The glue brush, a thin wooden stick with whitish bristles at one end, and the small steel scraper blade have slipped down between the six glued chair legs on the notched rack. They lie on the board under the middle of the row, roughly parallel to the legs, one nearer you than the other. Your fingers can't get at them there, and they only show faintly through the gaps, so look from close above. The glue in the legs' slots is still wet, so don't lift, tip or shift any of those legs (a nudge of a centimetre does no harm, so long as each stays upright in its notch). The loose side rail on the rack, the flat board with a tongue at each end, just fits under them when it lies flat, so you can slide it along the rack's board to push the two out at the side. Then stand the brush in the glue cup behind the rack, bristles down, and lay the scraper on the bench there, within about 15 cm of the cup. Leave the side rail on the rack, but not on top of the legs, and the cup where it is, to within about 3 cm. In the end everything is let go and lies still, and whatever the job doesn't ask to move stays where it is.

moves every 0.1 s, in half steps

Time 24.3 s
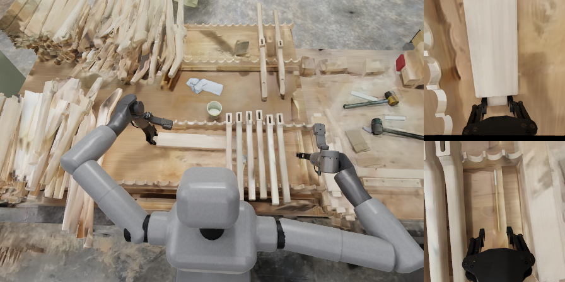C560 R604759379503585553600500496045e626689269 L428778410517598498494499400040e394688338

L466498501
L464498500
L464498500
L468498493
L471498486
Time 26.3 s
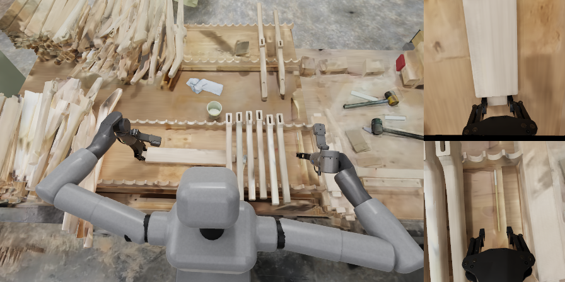C560 R604759379502585553600500496045e626689269 L418778388517599499495500400040e379693316

L500500469
L510500474
L519500478
L515498487
L513500495
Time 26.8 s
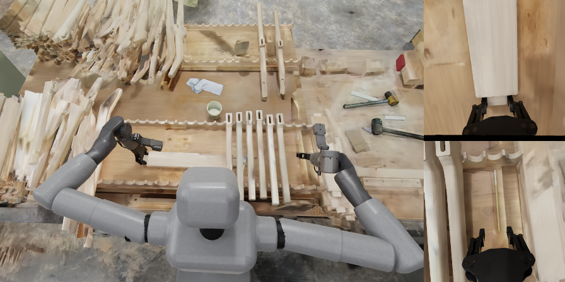C560 R604759379502585553600500496045e626689269 L420778383517599499495500400040e377694313

L519500498
L521500497e500506504
R500508500 L514500498500500500514e499508502
R500514500e503510499 L507502499
R498518499 L501502498500500500496
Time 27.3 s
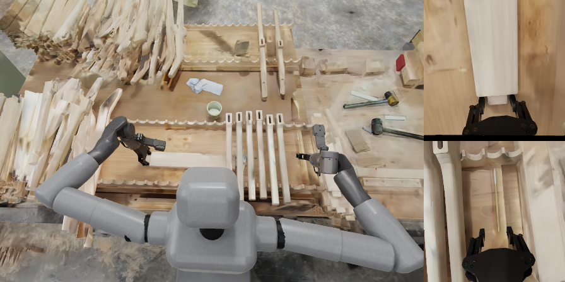C560 R604761379503585552600499495045e627690269 L423778383517599499495500400049e377695314

R499514502 L502502496500500500489
R497512501 L502502496500500500491
R497510501
R498512499 L501502498
R498510499 L503502499
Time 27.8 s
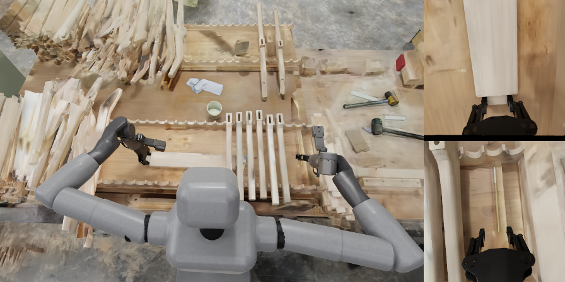C560 R604764379503585553600499496045e627690270 L423778383517599499495500400040e377695314

R498510499
R497508501
R497508501
R498508499 L503502499
R498508499
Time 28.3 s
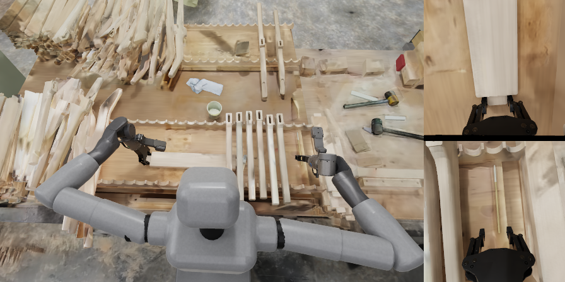C560 R604765379503585553600499495045e627691270 L424778383517599499495500400040e377695314

R498508499
R498506499
R498506499
R497506501 L503502499
R497508501
